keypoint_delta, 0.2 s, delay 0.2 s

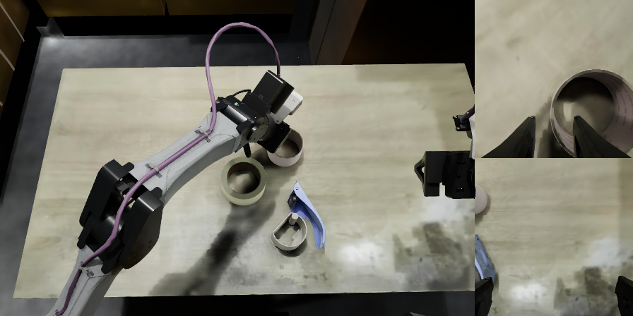R 347 555 221, -3 88 47, 100 2 2, 89. L 81 741 391, 34 86 38, 75 0 -66, 27. Camera 818, 0 92 40, 100 0 0

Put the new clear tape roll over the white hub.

R500500500496501500505501500 L455464468499507485488506498
